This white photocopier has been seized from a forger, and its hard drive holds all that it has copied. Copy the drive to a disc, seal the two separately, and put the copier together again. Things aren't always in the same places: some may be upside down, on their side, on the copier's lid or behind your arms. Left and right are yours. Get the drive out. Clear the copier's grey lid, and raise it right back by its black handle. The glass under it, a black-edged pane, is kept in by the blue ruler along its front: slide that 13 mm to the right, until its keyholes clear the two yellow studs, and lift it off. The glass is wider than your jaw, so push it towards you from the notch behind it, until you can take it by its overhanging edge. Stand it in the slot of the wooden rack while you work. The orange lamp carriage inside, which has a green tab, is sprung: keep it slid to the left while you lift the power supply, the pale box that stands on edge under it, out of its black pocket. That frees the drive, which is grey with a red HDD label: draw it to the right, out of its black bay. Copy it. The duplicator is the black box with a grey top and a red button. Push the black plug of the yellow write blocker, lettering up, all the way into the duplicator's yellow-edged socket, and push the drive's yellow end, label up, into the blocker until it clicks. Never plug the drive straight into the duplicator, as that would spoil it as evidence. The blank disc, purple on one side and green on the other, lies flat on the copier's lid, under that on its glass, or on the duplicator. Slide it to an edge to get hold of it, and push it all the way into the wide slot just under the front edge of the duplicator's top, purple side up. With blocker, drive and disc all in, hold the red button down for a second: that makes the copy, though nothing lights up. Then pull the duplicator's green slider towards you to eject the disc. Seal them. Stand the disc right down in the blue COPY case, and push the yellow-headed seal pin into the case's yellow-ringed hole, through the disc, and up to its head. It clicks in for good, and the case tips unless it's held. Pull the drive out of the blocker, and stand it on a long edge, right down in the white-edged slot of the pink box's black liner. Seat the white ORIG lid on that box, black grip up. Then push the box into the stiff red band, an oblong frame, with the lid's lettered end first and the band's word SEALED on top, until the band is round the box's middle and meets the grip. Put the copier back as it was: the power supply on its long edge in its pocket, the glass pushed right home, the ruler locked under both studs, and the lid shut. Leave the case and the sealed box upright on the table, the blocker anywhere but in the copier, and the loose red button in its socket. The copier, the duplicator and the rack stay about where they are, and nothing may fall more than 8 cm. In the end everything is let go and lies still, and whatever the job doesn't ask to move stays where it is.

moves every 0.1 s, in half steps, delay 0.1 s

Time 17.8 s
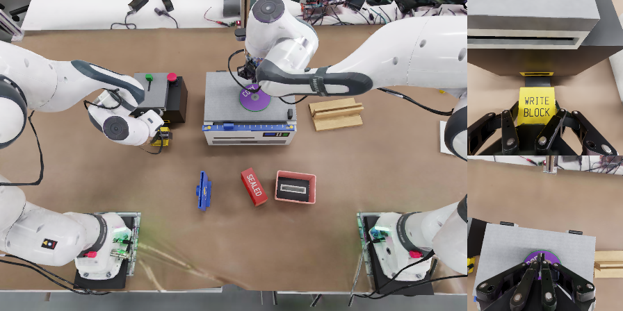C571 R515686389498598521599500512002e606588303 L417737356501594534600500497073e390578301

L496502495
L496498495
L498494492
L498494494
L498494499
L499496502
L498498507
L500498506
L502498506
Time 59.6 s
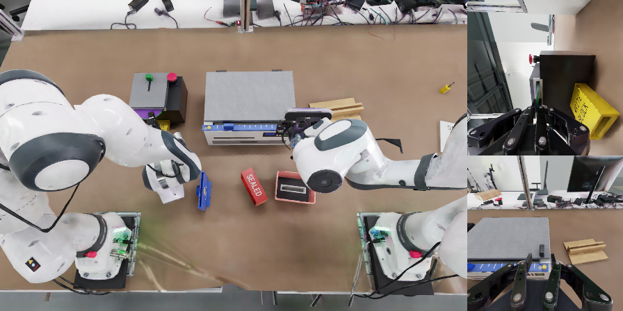C571 R547686350501565576600500498044e628567265 L415708369468500595500600500004e422589296

L505504511
L504504507
L504504505
L504504501
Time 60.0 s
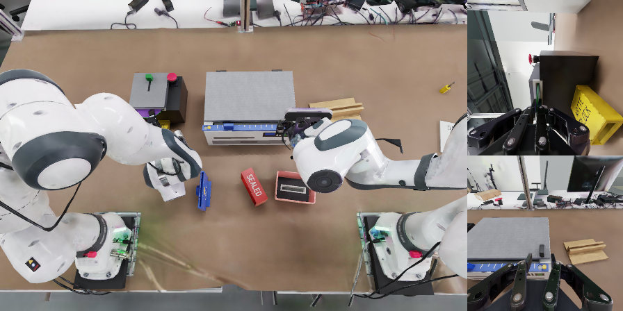C571 R547686350501565576600500498044e628567265 L415708371467500594500600500004e422589297

L503504497
L503504495
L503504495
L503504495
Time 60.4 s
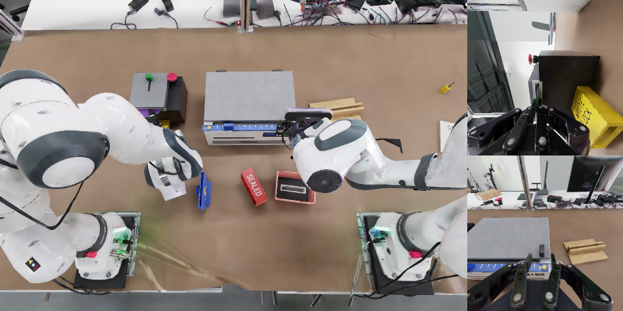C571 R548686350501565576600500498044e628567265 L416708372467499594499600501004e422590298

L503502495
L503502495
L503502495
L503502495
L503502495
L503502495
L503500495
L503500495
L503500495
L503500495499502498519
L503500495499502498519
L503500495499502498519
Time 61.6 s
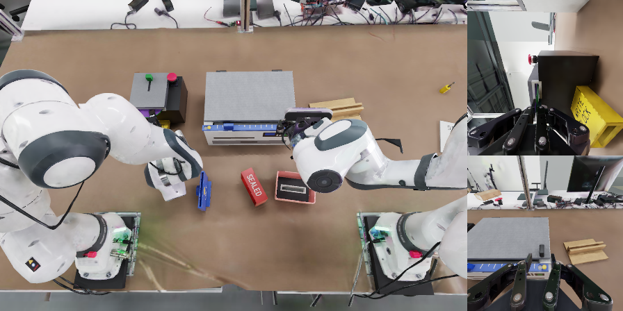C571 R548686350501565576600500498044e628567265 L416708371467499594499600501010e422590298

L494498500500500500507
L484496502
L483496505
L483496505
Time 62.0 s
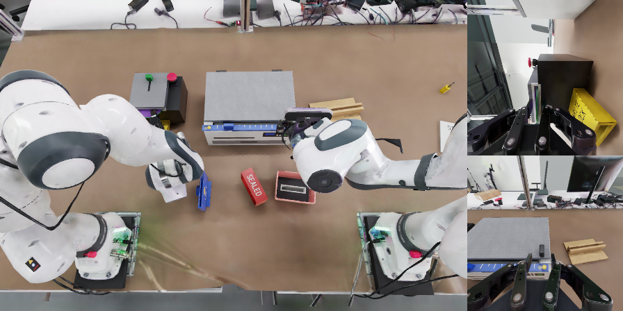C571 R548686350501565576600500498044e628567265 L418709371468500595499600500023e423590297

L488496503
L494496502
hold
hold
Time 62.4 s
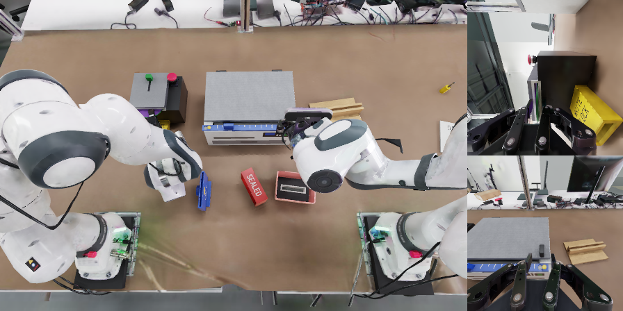C571 R548686350501565576600500498044e628567265 L416708371467499595499600501023e423590298

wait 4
L508498483
L512498468
L502498456
L488496449
L480494458
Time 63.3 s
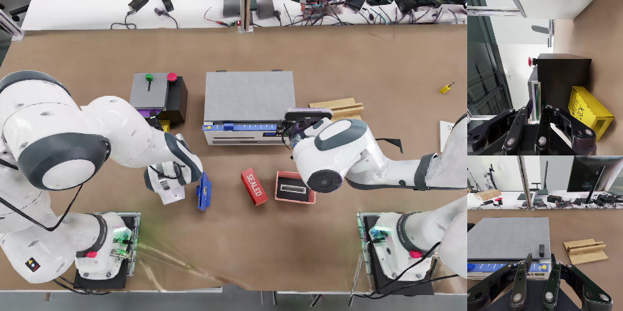C571 R548686350501565576600500498044e628567265 L417709368470499595499600500023e423590297

L470492467500492500500
L468490474502492499500
L467488478502490499500
L467488480502492499500
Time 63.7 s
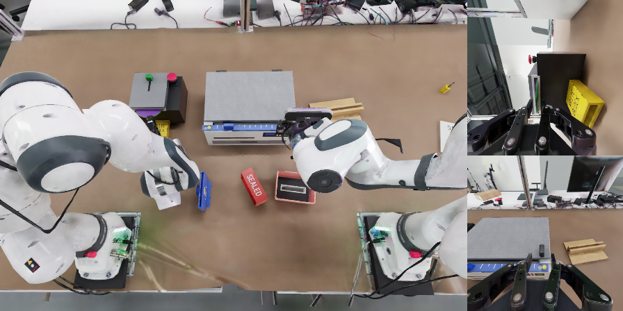C571 R548686350501565576600500498044e628567265 L415709365471499596499600500023e424590296

L474490482500492500500
L474490482500492500500
L473490485500492500500
L471490485502490499500
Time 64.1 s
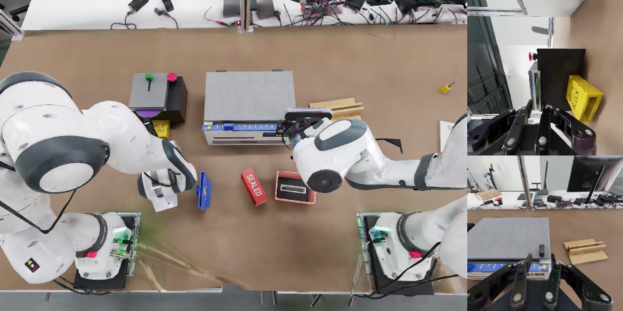C571 R548686350501565576600500498044e628567265 L412709363471499596499600500023e423590296

L473490487502490499500
L476490488502490499500
L481490491500490500500
L483490492500490500500
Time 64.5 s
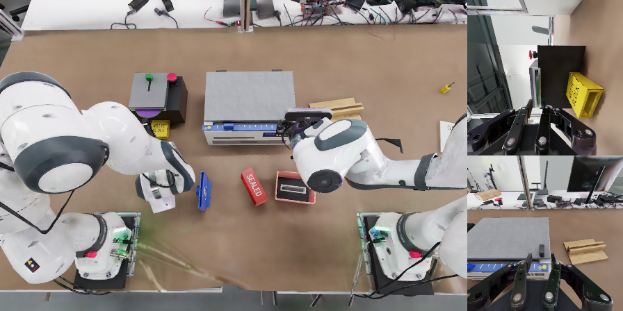C571 R548686350501565576600500498044e628567265 L410709362471499596499600501023e423589296

L483490492500490500500
L483492492500490500500
L488494495500494500500
L495498495
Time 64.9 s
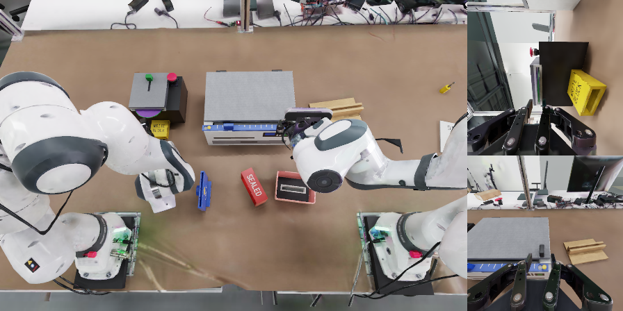C571 R548686350501565576600500498044e628567265 L409708362469499595499600501023e423589296

L499500496
L501502496
L503504497
L504504499
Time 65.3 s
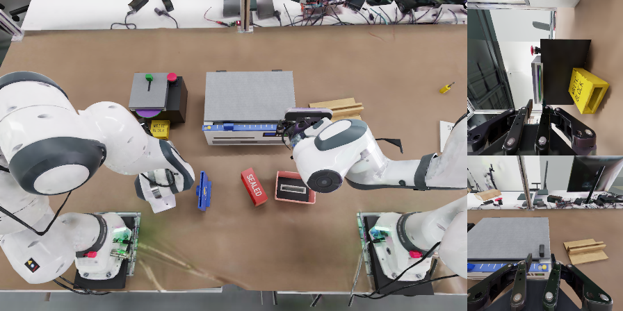C571 R548686350501565576600500498044e628567265 L408707362467499595499600501023e423589295

hold
hold
hold
L501500502500500500478
L501500502500500500478
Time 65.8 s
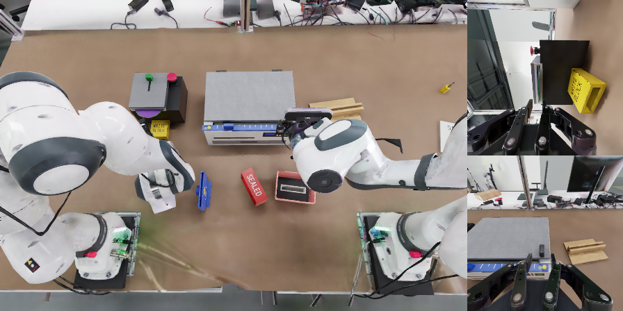C571 R548686350501565576600500498044e628567265 L408708361468499595500600501023e423589295

L501500502500500500479
L501500502500500500494
hold
hold
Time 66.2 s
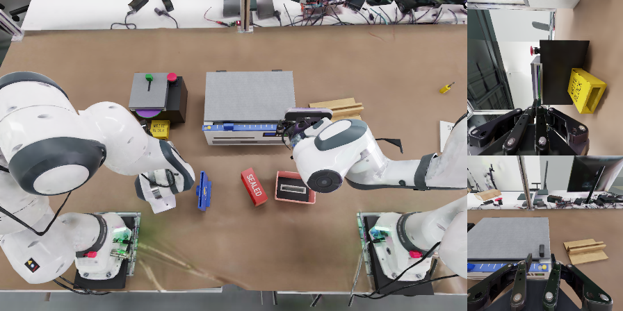C571 R548686350501565576600500498044e628567265 L408708361468499595500600501001e422588295

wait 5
L501500516
L501500531
L502502545
L503504555
L505506548
L504506545
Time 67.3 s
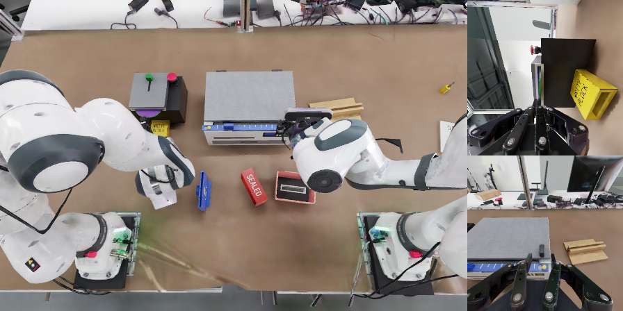C571 R548686350501565576600500498044e628567265 L408707365466499594500600501001e421588296

L507506540
L508506537
L510508535
L510508535
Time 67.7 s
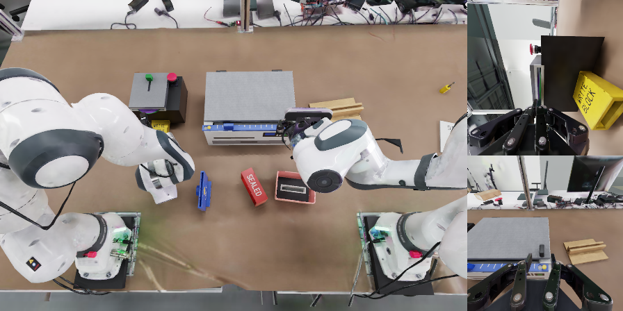C571 R548686350501565576600500498044e628567265 L408707369466499594500600501001e420588297

L510508535
L508508535
L507508531
L505508526
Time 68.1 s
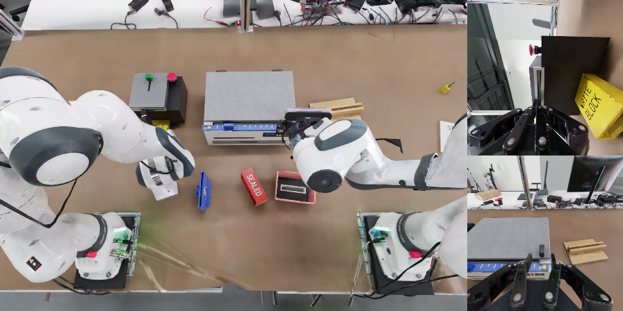C571 R548685350501565576600500498044e628567265 L408707372466499594500600501001e420588298

L506508521
L507508519
L509510516
L506508515
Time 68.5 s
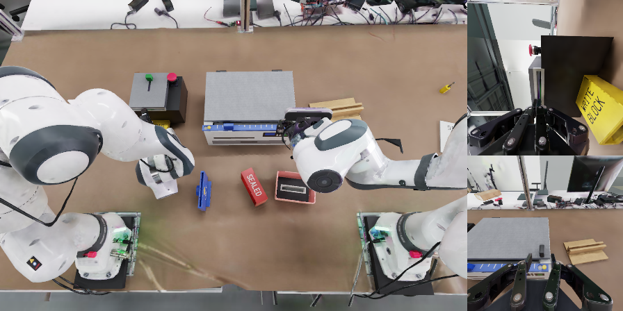C571 R548685350501565576600500498044e628567265 L408707373466499594500600501001e419588298

L506508515
L506508515
L506508515
R499512513 L503502497500502500500
R500522523 L501496483
R499524525 L503494480
R496532530498498501500 L501492473500500500500
R492538529 L497488468
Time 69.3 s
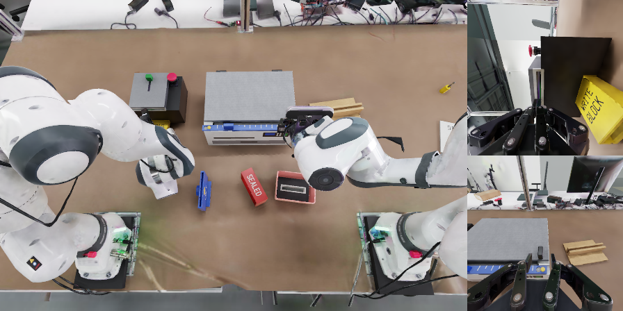C571 R549685352501565576600499499044e628567265 L409707373467499594500600501001e419588298

R490542530 L495484466
R488544530 L490482465
R483538528 L489482468
R479536529 L490482472
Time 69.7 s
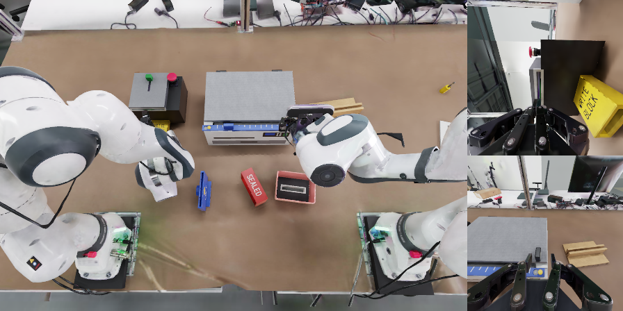C571 R550688354501565576600498500044e628567267 L409707371468500595500600500001e419587297

R477536529 L491484476
R478536531 L492486479
R480536531 L492488479
R480534526 L492488479
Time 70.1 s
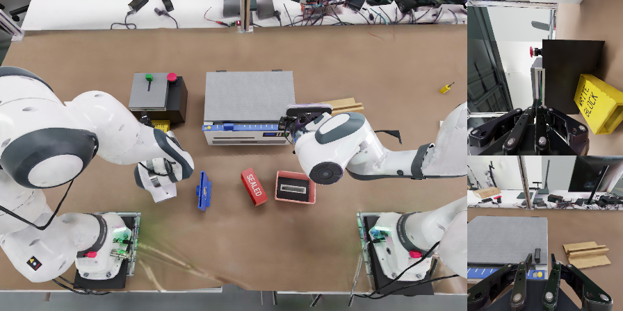C571 R550689356501565576600498500044e626567269 L409706370467500594500600500001e419587297

R479530523 L495488483
R478526519 L499488488
R480524516 L500492494
R480522516 L499496498
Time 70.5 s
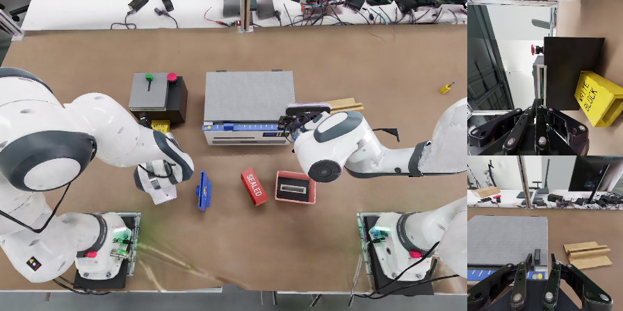C571 R550690357501565576600498500044e625568270 L408705368466499594499600500001e419586296

R482524516
R484524515
R488522510
R491516505
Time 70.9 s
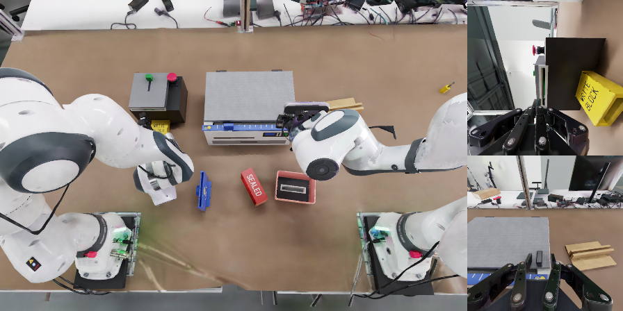C571 R548692359501565576600500499044e624568272 L408705367466499594499600501001e419586295

R496506499
R499498496
R503492495
R505492496
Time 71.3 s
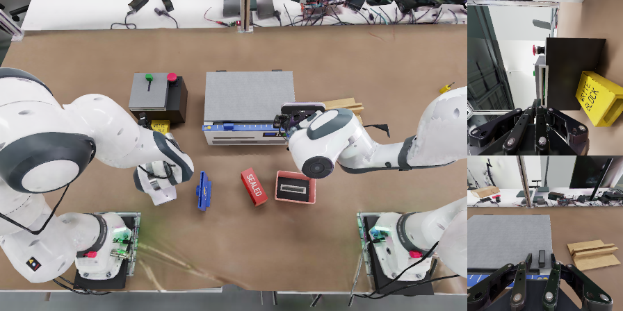C571 R547694359501566575600500499044e621569274 L408705367466499594500600501001e419586295

R506492498
R508492498
R508492498
R508492498
R508492498
R508492498
R508494498
R507494496
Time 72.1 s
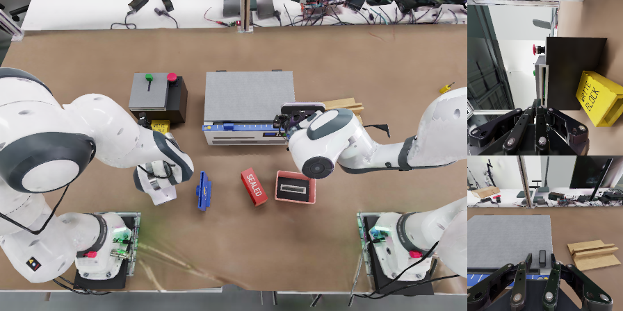C571 R547694359500566575600500499044e622569274 L408704368466499594500600501001e419586295

R505496496
R504498499
hold
hold
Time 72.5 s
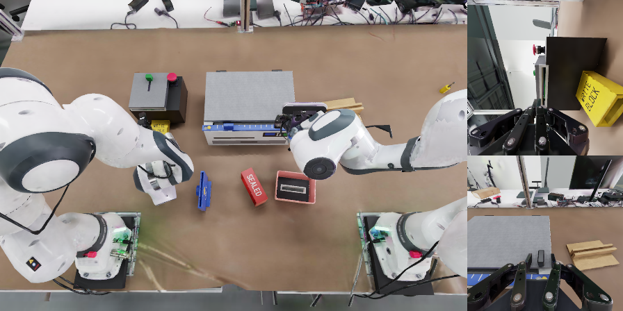C571 R547693359500565576600500499044e622569273 L408704368466499594500600501001e419586295

hold
R498502501500500500460
R498502501500500500460
R498502501500500500460
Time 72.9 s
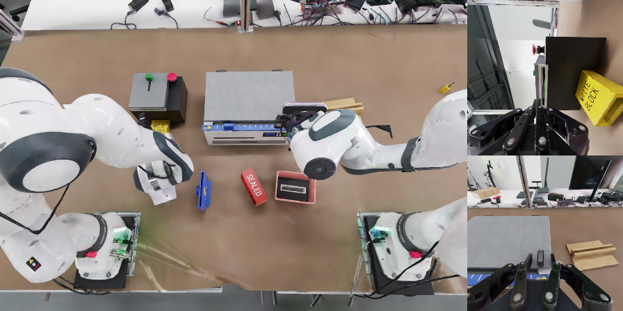C571 R548693359501565576600500499035e622569273 L408705367466499594500600501001e419586295

R498502501500500500473
R502504499500500500485
R502504499500500500485
R502504499500500500485
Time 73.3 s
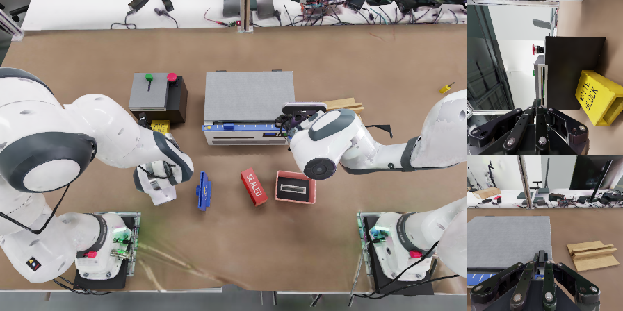C571 R547693359500565576600500500015e623569273 L408705367466499594500600501001e419586295

R502504499
R502504499
R502504499
R502504499
R502504499
R502504499
R502504499
R502504499
R502504499
R502504499
R502504499
R502504499
R503484503494500500490
R503462510489500499490
R502430520483500499490
R502400530477500500490
R503380547475500501490
R502368560478498502490
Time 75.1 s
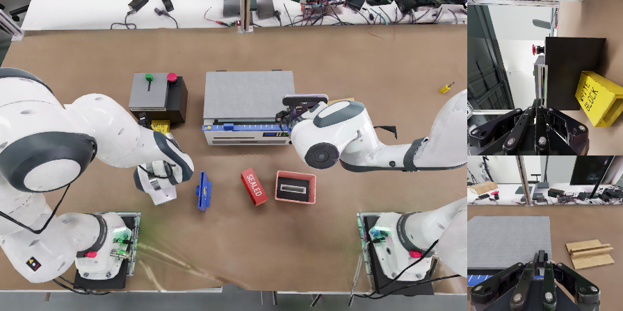C571 R547688360501572569600499499015e626568271 L408705368466499594500600501001e419586295

R503366576480498502490
R502368589480498502490
R502378601480498502490
R502386610480498502490
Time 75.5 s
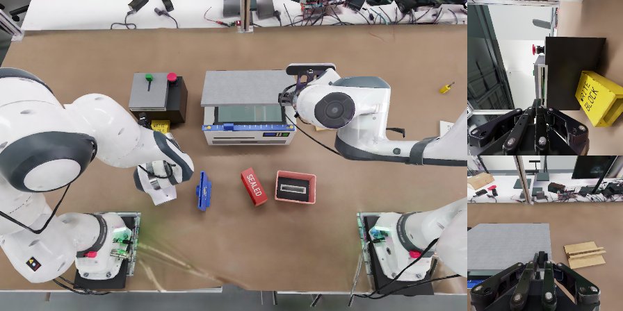C571 R547672366501581559600500499015e631566267 L408705368466499594500600501001e419586295

R503400620479498500490
R503410626479498500490
R503428628479500498490
R502440630479500498490
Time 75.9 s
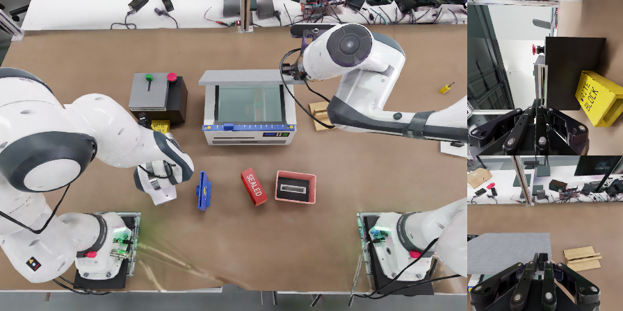C571 R547659378499586550600502499015e631567269 L408705368466499594500600501001e419586295

R503456613482498497490
R502466618482498497490
R502474622480498497490
R503482612483498499490
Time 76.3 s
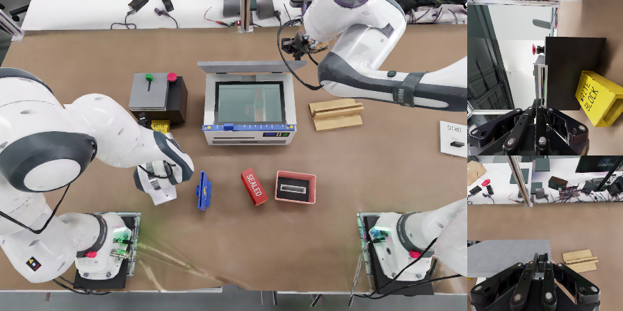C571 R547652390500591542600501499015e627569276 L408705368466499594500600501001e419586295

R502488622481496499490
R501496629479496500490
R502502616482496501490
R501510620484496501490
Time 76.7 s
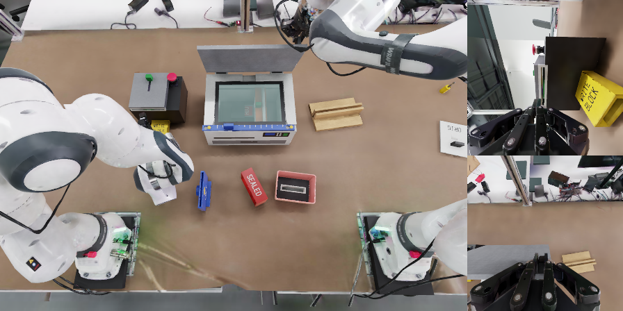C571 R547649401500594534600500498015e622573285 L408705368466499594500600501001e419586295

R501516614484496501490
R502520603485496500490
R502526595487496499490
R501528585490496501490
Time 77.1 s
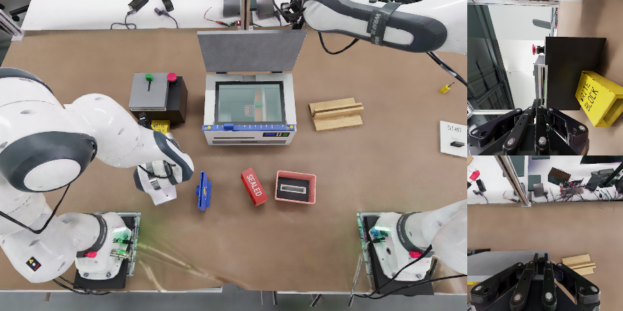C571 R547648412501596528600500498015e617579296 L408705368466499594500600501001e419586295

R502528572490494501490
R501528562492494500490
R502528549492494500490
R500528544494494502490
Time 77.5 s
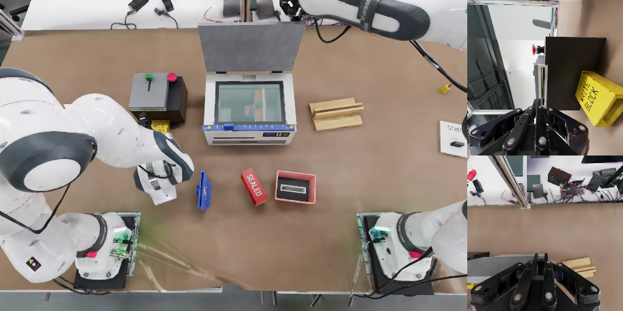C571 R547649420501597526600500497015e614584302 L408705368466499594500600501001e419586295

R501528541494494502490
R501528539494494502490
R501528539492494502490
R502526535492494502490
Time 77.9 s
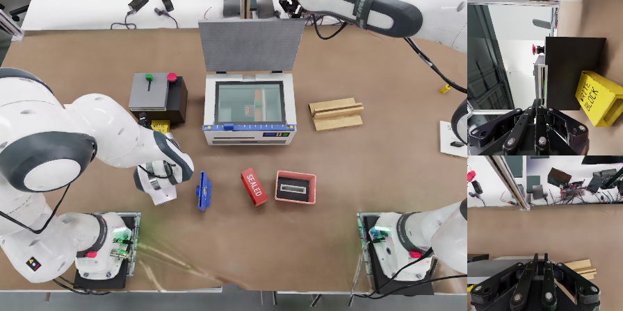C571 R547650423501597526600500497015e613586305 L408705368466499594500600501001e419586295

R501526531492494502490
R501524525494494502490
R502524520494494502490
R501522518494494502490
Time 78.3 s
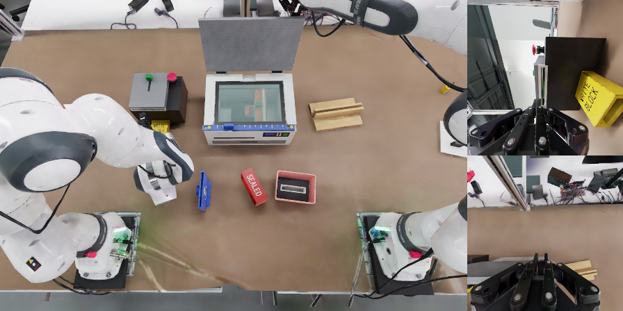C571 R548651425501597525600500497015e612588307 L408705368466499594500600501001e419586295

R501522516494494502490
R501522516494494502490
R501522516494494502490
R501522516494494502490
R500512508496496501490
R500500500498498501490
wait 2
R500500500498498501525
R500500500498498501525
R500500500498498501525
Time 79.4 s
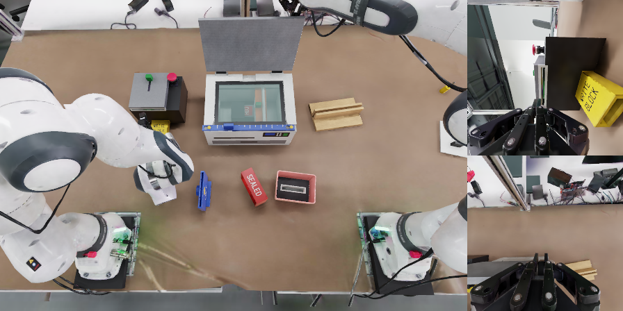C571 R548651425501597525600499497019e612588307 L408705368466499594500600501001e419586295

R494500500499498502515
R483498499
R480498497
R485498498
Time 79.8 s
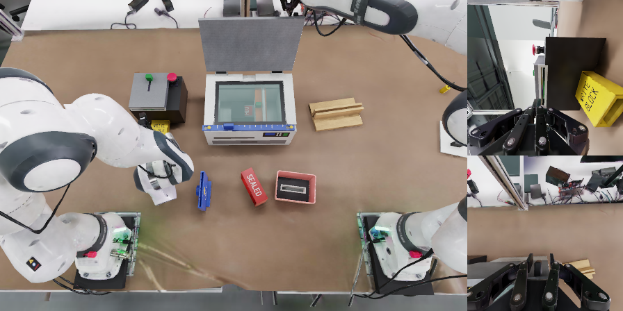C571 R549651425502597524600499496039e612588307 L408705368466499594500600501001e419586295

R492496502
R497498505
R500498506
R500500506
